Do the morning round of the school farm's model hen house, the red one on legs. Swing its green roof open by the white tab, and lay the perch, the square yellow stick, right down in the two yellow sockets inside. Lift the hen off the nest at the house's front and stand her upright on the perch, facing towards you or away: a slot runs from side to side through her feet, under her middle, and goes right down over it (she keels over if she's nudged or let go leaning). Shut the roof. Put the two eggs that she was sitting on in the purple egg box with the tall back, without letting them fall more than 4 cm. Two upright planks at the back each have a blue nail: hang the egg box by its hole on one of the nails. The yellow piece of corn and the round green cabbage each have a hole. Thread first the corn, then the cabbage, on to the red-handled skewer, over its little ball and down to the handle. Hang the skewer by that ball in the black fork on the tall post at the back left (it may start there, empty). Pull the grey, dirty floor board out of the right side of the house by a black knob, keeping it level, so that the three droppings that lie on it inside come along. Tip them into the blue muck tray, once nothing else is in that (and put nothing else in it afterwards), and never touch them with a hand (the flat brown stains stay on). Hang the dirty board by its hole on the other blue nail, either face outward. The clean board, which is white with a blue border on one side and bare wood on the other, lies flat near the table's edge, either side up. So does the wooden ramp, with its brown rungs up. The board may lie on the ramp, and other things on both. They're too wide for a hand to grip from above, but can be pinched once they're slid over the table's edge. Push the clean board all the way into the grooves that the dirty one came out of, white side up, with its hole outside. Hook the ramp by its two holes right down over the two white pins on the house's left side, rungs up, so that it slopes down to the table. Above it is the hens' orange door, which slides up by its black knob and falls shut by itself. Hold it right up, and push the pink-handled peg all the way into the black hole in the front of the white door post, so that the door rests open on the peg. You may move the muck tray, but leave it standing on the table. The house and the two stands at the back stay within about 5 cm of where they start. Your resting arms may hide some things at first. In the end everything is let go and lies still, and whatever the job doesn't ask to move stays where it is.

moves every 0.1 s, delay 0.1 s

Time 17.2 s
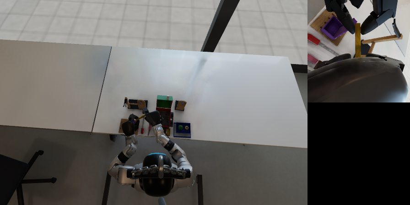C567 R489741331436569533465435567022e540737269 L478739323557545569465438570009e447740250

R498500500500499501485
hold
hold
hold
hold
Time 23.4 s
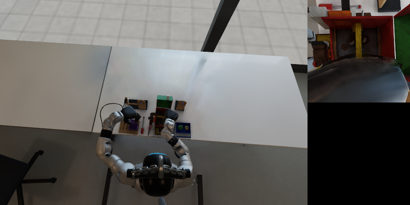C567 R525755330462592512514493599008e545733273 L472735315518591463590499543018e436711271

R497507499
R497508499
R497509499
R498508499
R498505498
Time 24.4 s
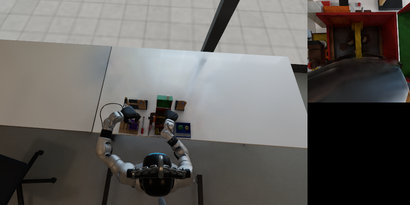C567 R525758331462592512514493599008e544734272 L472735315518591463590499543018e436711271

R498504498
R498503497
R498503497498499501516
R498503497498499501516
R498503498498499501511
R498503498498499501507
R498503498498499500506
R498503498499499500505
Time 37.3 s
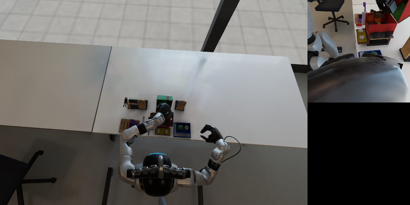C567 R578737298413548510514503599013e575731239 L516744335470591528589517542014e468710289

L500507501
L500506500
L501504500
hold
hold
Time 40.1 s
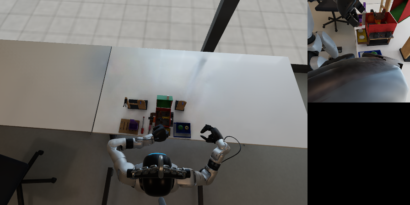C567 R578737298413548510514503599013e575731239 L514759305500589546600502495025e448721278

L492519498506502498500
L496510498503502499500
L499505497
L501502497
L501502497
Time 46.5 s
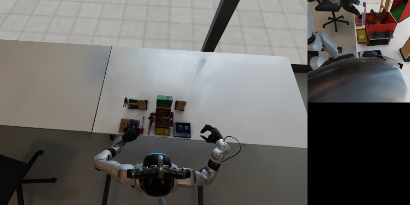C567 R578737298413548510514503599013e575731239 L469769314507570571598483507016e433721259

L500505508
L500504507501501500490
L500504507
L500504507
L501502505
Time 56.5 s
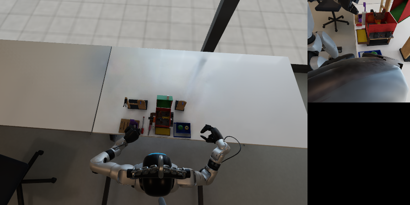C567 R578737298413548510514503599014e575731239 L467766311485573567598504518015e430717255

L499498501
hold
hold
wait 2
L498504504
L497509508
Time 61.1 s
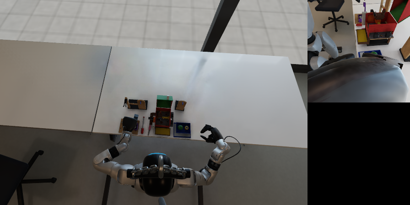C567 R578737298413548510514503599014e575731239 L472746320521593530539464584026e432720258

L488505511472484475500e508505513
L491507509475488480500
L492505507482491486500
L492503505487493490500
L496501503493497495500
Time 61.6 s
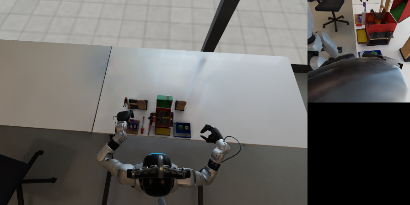C567 R578737298413548510514503599014e575731239 L468748325547588502511492599026e436722263

L498499502498499498500
L499498501
L500498501
hold
hold
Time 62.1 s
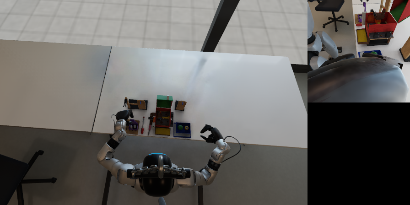C567 R578737298413548510514503599014e575731239 L468748325550587499509497600026e436721264

hold
hold
hold
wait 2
L501505500
L501508500
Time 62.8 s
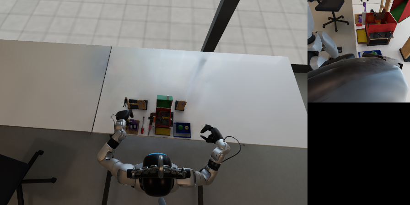C567 R578737298413548510514503599014e575731239 L468748325550587499509496600026e436722264

L501510501
L500510500
L500511500
L500510500
L500510500
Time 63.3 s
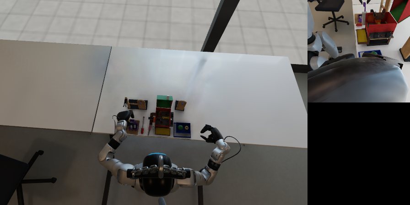C567 R578737298413548510514503599014e575731239 L469751326550587500509495599026e437723264

L499508500
L499505500499500501472
L499503500499500501472
L500502499499500501483
L500501500500500501491
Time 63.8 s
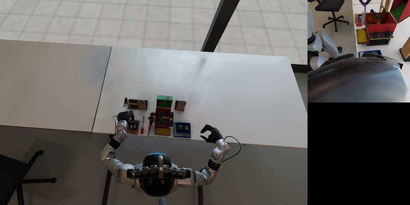C567 R578737298413548510514503599014e575731239 L469753326550587499509496599013e437724263

L500501500500500500491
L500501500499500500491
L500501500
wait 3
L500491499
L500480499
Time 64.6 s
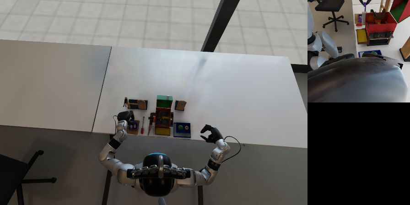C567 R578737298413548510514503599014e575731239 L468753326549587499509496600013e437723264

L505467495500501503491
L509458494501502506491
L514459504501502507491
L518464515500502506491
L520473530500499502491
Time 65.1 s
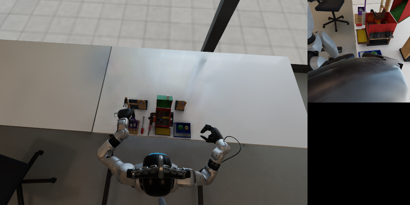C567 R578737298413548510514503599014e575731239 L472739326544590498512497599013e438717269

L518482539499495499491
L514490539499493496491
L509493536500493496491
L505495527501495497491
L504495521502496498491
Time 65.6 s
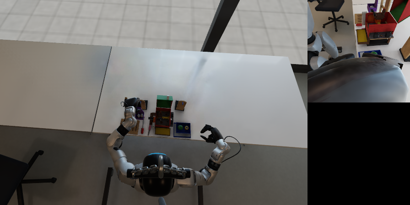C567 R578737298413548510514503599014e575731239 L481732341548588499506498600013e449712282

L502496512
L501495507
L501494503
L502493502
L503493502
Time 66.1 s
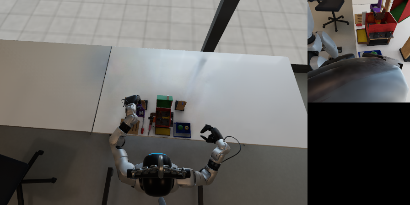C567 R578737298413548510514503599014e575731239 L482733344549587500503498600013e452711284

L503493502
L502495502
L502497501
L501498500
hold
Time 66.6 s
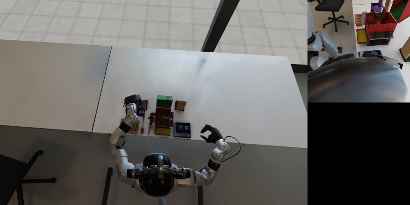C567 R578737298413548510514503599014e575731239 L482731345549587502503496600013e453711285

hold
hold
hold
L498501505
L498502510500500499491
L497504514
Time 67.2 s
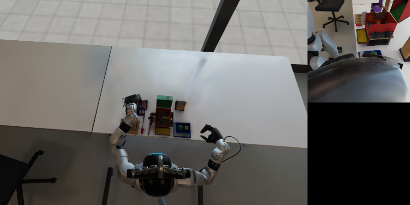C567 R578737298413548510514503599014e575731239 L483731346549587502504496600013e453711285

L498505514
L499504510
L499503508
L500504508
L499504508
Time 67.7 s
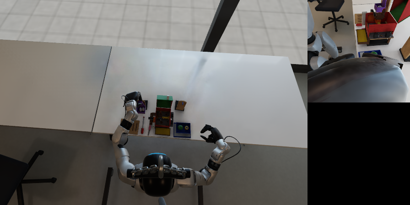C567 R578737298413548510514503599014e575731239 L482732351550587502504495600013e457709287

L499503507
L500504506
L500505506
L500505505
L499504503
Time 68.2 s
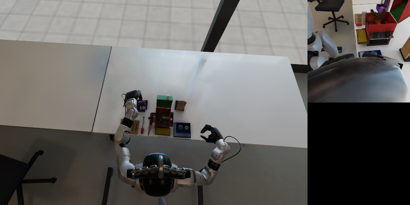C567 R578737298413548510514503599014e575731239 L482733354550587502504495600013e460708288

L500503501
L500502500
L500502499
L500502499
L500502499
L500502499
L500502499
L500502499
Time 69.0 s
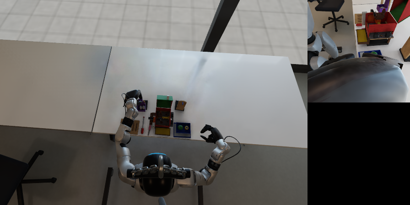C567 R578737298413548510514503599014e575731239 L483733354550587502504495600013e460708288

hold
hold
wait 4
R488500501501496497515 L500501500500500500522
R477499503502492494515 L500501500500500500522
R456498505504484488512 L499501500500500500515
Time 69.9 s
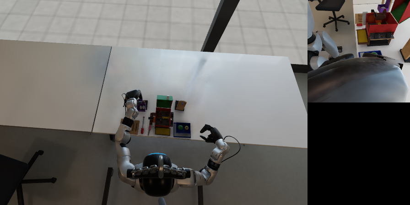C567 R577737298413549510513503599016e575731239 L483733354550587503504495600013e460708288

R443498506505479485509 L500499501501500500511
R431500506507475482507 L500498501501500500508
R427503506508474481506 L500498501501499500506
R426506505510473480505 L500498501501500500505
R427509504510472479505 L500498501501500500505
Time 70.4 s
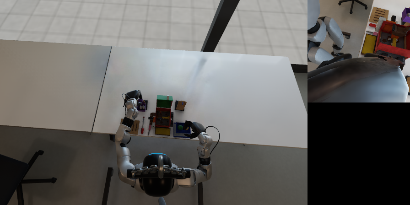C567 R549735303429569487476494597023e573732247 L482734354549587502503496600023e460708288

R427514503512472479505 L496490500501500500505
R427517502513472479505 L491483500501500500505
R428521501515471479505 L484478494501501496505
R430524501516471479505 L481477488501501492505
R433530501518470479500 L475482473502502484505
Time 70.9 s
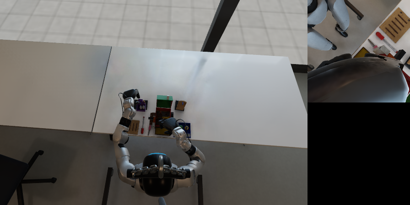C567 R520738306458588478438490578024e566731264 L479730354550587503503495600024e458707287

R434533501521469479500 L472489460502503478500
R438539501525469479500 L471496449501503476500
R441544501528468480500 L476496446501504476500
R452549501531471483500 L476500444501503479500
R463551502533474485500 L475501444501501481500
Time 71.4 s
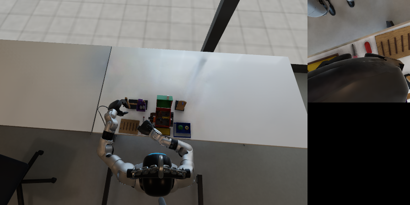C567 R490752308494600497408495539024e549730275 L461730336571571501500498600024e437714271

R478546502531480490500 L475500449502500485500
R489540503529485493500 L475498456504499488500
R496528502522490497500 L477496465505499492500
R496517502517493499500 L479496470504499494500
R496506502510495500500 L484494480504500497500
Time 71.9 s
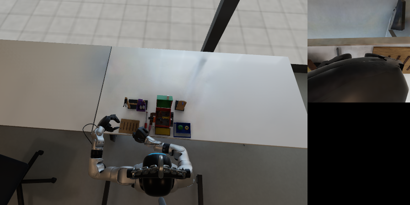C567 R482772308506593536401502511024e541734272 L448736313584554500498502600024e429718247

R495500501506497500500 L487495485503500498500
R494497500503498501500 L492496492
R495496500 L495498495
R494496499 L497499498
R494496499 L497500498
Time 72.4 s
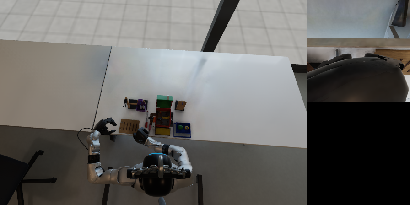C567 R482775309506590543400503508024e540735271 L444734308585552502498498600024e428718241

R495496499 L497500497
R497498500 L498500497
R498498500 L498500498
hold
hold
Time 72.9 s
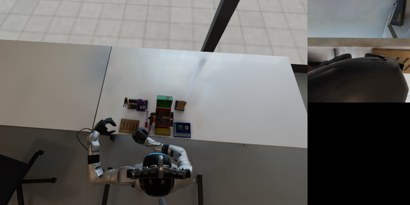C567 R481774309504590544400502507024e539735271 L443734308586552503498499600024e428718240

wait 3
R504497507499501497496
R507495514497502495500
R510495518495503493500
R512498518494504493500
R512500516495504493500
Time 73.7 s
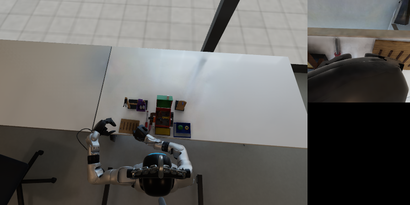C567 R482772313509589544400506507024e539733274 L443734307586551503498499600024e428718240

R511503514496504494500
R510504512496504495500
R509504511497504496500
R507503510497503497500
R505502508498502498500
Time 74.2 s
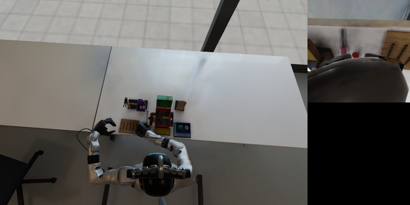C567 R486772319519590539402516512024e538730276 L443734307586551503498499600024e428718240

R505502507498502498500
R505502507498502498500
R504502507498502498500
R503502506
R503501503
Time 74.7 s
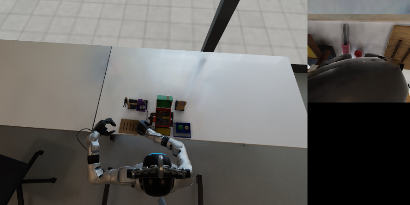C567 R487773321523590537403519513024e537729277 L443734307586551503498499600024e428718240

R502500502
R502500502
R501500501
hold
R502500502
R501500501
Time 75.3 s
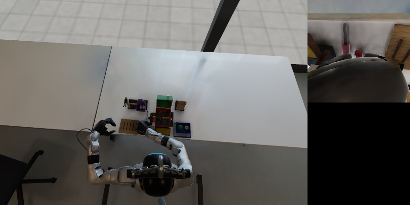C567 R487773321523590536403519514024e537729277 L443734307586551503498499600024e428718240

hold
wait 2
R500504502
R500507503
R500508504
R500506502
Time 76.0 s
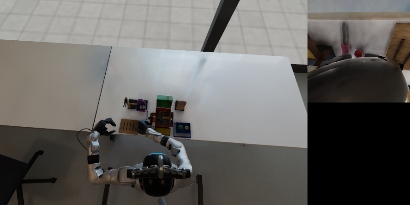C567 R488774322523590536403519514024e536729277 L443734307586551503498499600024e428718240

R500506502
R499507502
R498508502
R499506501
R500504500500499499477
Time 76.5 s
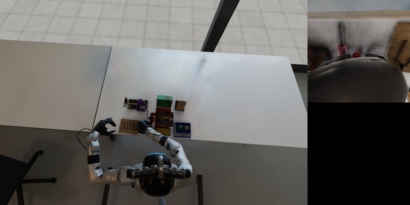C567 R487777324523591536403519515024e533729277 L443734307586551503498499600024e428718240

R500502499500499499477
R500501498500499499488
R499501498499499499488
R499501498499499499488
R499501498
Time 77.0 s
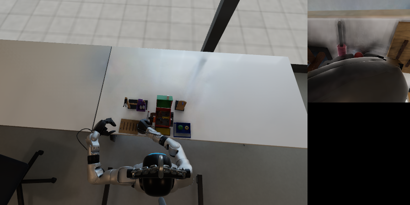C567 R488777324523591536403519514016e533729277 L443734307586551503498499600024e428718240

R500501499
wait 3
R498492493
R496483488
R486471477496496508490
R479465471493493514490
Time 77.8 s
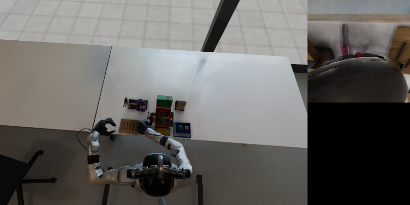C567 R488776322525590534403522514016e535729277 L443734307586551503498499600024e428718240

R476454463486489525490
R477447459481486533490
R485439460476485542490 L509499500497502492500
R494435465475485548490 L519499500495505484500
R506434474476487552490 L536498500490509470500
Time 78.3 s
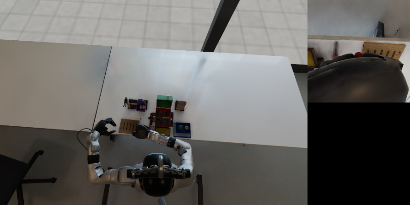C567 R480757306480598510402481497016e548729276 L444734307588548501499500600024e429719241

R514435480477490554490 L549499499485512460500
R523436488479493555490 L560496498481516454500
R529436493481495556490 L566495497478519453500
R532442499486498554490 L568492496475521453500
R533447502489500551490 L567490495474522454500
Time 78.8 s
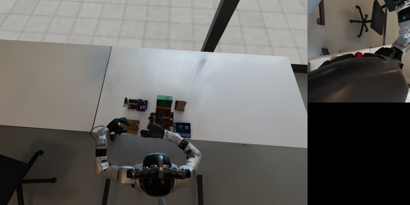C567 R488734298417552479446416504016e561731268 L466731307596487477525517595024e434727250

R529457504493501543490 L559487493475522458500
R525463504495501536490 L552485492476522462500
R518473504497502526490 L541484490479521468500
R515481503498502519490 L532484493483517473500
R509489503499502511490 L522487494488512480500
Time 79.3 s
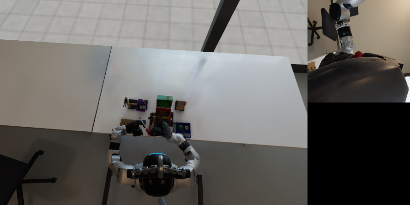C567 R497719299403498477499401512016e560735264 L487726305564429469562524575024e445736259

R506494502500501505490 L517489494491510485500
R504498502 L510493496496507492500
R503498502 L508495497498505495500
R503498502 L506497497500503497500
R503498502 L506497497500503498500
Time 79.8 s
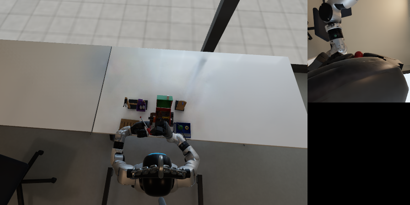C567 R499718299403492477505401513016e559735264 L491724305550418473571521567024e449738260

R502498502 L506497497500503498500
L506497498500503498500
L504497498
L503498499
L502499499
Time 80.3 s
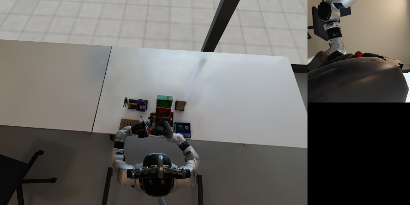C567 R499717299403492478506401512016e560735264 L492723304548417472573520565024e450738261

hold
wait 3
L503496500498506497500
L507493499496512494500
L507490498496511494500
L506489497496507496500
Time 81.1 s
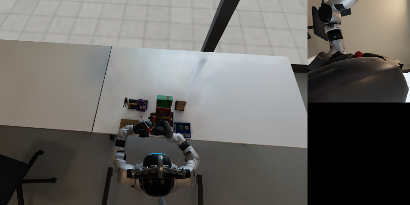C567 R499717299403492478506401512016e560735264 L495721304542415469579518559025e451737263

L505488496498503498500
L505487496
L502491498500500499473
L500496499500500499473
L499499500499500500485
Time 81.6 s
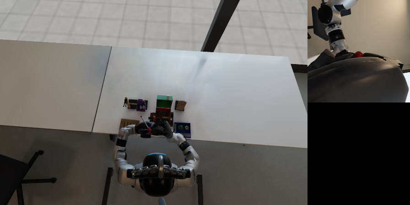C567 R499717299403492478506401512016e560735264 L497716302538413469582517554019e452737264

L500500500499499500488
L500501500499499500489
L499501500500499500489
hold
hold
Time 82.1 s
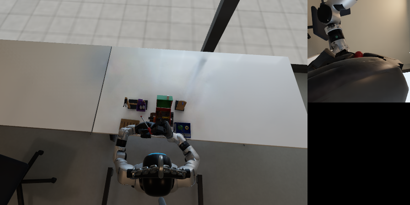C567 R499717299403491478506401512016e560735264 L497716302538413470582517554016e452737264

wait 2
R500500499500500500519
R500500499500500500519
R500500499500500500514
R500500500500500500509
R500500500500500500507
R500501500500500500506
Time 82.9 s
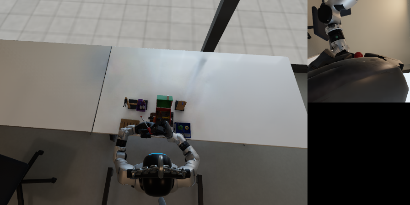C567 R499717299403492478506401512023e560735264 L497716302538413470582517555016e452737264

R500501500500500500505
R500500500500500500505
R510501503499500500505
R519502505499500501505
R523502507499500501505
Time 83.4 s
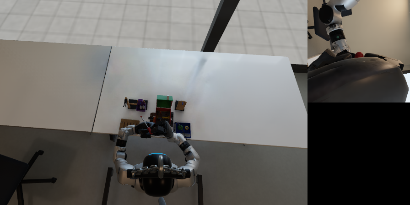C567 R500717299403493478505401512024e560735264 L497716302538413470582517555016e452737264

R521501506
R522504506499506495513
R523506506498512489513
R532514509495520478511
R538519514491525471508
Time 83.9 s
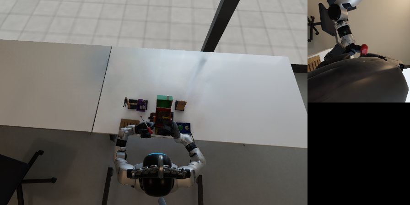C567 R511722301401503487495401516030e568731259 L497716302538413470582517555016e452737264

R543527521487529465507
R543531526484530464506
R543536530481530462505
R544539532480530462505
R545541531479530461505
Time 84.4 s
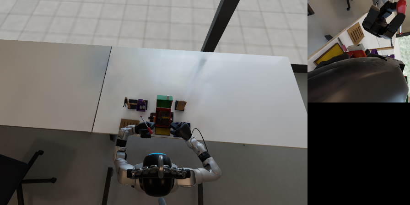C567 R531737308419557517457424550033e581721247 L497716302538413470582517555016e452737264

R546544529479530460500
R548544525479530459500
R549544522480531458500
R548539516482530460500
R547535511485529462500
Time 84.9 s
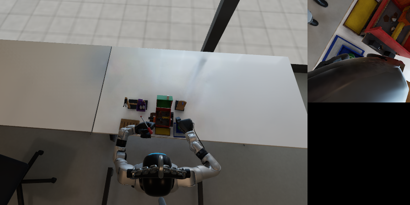C567 R547754317466593514455471584033e581720252 L497716302538413470582517555016e452737264

R544528505488526467500
R538521502491523472500
R530513501495517479500
R524508502497513484500
R516503502499507491500
